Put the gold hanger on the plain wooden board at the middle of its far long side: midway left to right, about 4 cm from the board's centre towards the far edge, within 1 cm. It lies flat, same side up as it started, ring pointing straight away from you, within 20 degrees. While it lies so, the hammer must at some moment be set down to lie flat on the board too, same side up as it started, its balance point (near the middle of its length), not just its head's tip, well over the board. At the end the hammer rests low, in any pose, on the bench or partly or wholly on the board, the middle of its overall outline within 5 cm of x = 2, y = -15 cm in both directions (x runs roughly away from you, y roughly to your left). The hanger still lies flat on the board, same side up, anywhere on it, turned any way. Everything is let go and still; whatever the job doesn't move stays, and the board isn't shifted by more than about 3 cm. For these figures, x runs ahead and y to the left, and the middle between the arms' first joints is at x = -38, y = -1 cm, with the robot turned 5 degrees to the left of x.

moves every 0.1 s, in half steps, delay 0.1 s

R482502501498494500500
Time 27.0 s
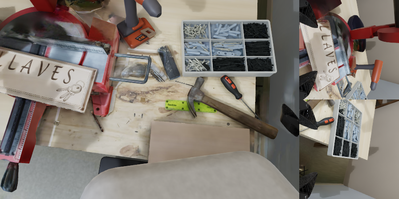C575 R599662292488559580599500515093e574652177 L404631293541559570587499450093e403640195

R464506502494486498500
R442508506492478499490
R430508507492474497490
R442506506494480498492
R442506506494480498489
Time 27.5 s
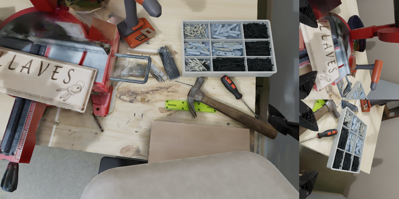C575 R587664293477564573595500530083e581651178 L404631293541559570587499450093e403640195

R432506507492474497492
R438504506492476497494e548490525
R438506506494478496491
R430508507494474494492
R440506506494478496494
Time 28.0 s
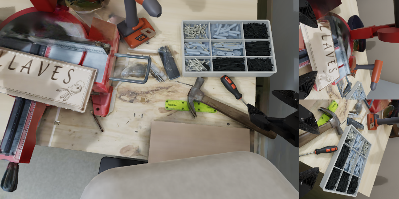C575 R571666294465570563587500549071e591649185 L404631293541559570587499450093e403640195

R440506508494478496491
R430510507492474495493
R440508506494478494495
R440508506494478494493
R432512507492474495494
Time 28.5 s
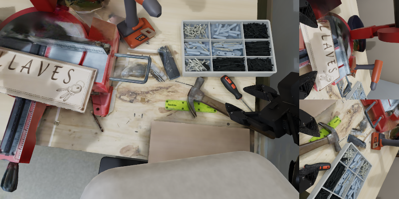C575 R556668295457575550576500565062e599646197 L404631293541559570587499450093e403640195

R440508508496478494500
R442508506495478492494
R434512504493474492495
R442510506496478494500
R442512506495478492495
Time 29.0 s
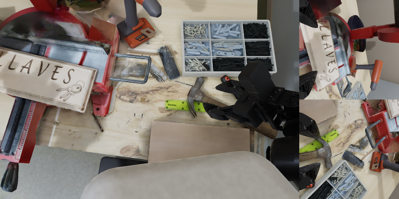C575 R540671297452580537561500579054e602644213 L404631293541559570587499450093e403640195

R432514507493476490500
R440510506495478492500e472500562
R438512504495478492495
R432516507495476490500
R442512506495478492500
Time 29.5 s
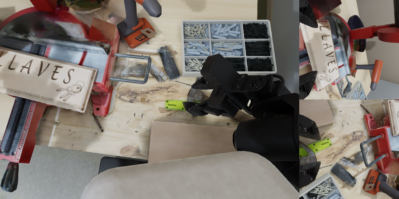C575 R525674298452585524544500590048e597642228 L404631293541559570587499450093e403640195

R442512506497478492500
R440512506497478492500
R442510504497478492500
R470506504500488494500
R476506502500490496494e475504514
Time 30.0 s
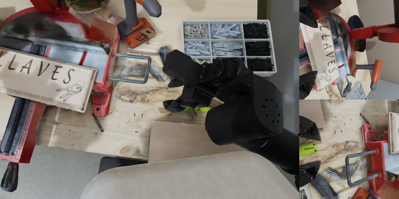C575 R512676299454588514528499596047e591639241 L404631293541559570587499450093e403640195

R472508502498488496494e471506514
R468510498496490496495
R478506501500492496500
R482504503500494498500
R486504501500494498500
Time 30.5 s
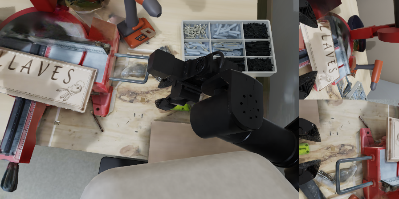C575 R506678300456589510521500598041e586638245 L404631293541559570587499450093e403640195

R486502501
R488502501500496498500
R488504501498496498500
R488504499498496498500
R490502499500496498500
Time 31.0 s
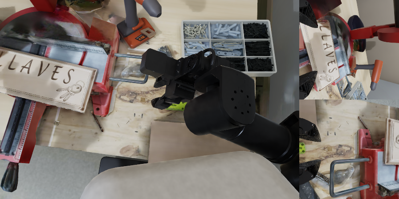C575 R503679300457590508517500599041e584638247 L404631293541559570587499450093e403640195

R494500498
hold
hold
hold
R494518500500500500486
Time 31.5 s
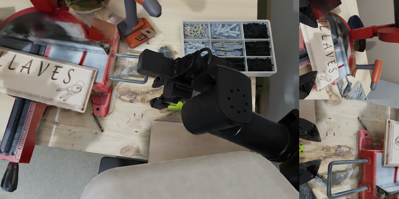C575 R503679300457590507516500599041e583638247 L404631293541559570587499450093e403640195

R488534501500500500486
R484546497498500500489
R484542499
R486536497
R492522499
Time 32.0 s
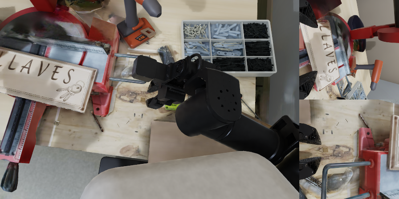C575 R499688300457590507516499599027e580641244 L404631293541559570587499450093e403640195

R494518498
R494518500
R494518498
R496510500e491512487
R496508500e491510487
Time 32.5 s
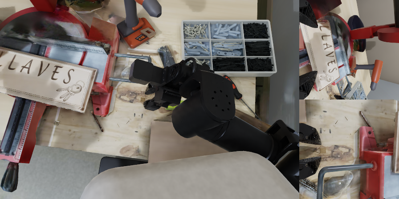C575 R498691300457590507516499599027e578643242 L404631293541559570587499450093e403640195

R496512498
R498512500
R496510500
R496510500
R496510500
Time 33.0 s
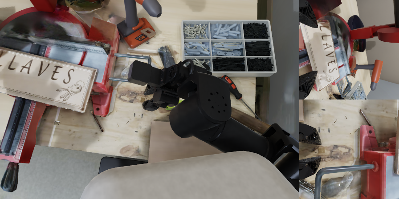C575 R496694300457590507516500599027e577645241 L404631293541559570587499450093e403640195

R498506500
hold
hold
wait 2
R500502500500500500474
R500500500500500500474
